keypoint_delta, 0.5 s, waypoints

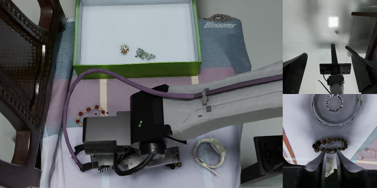R 50 666 133, 0 100 1, -20 -1 98, 19. L -500 398 366, -1 89 45, 100 -2 5, 87. Camera 698, 0 93 36, 100 0 0

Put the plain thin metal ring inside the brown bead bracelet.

R501512502500501505502501493 L500500500
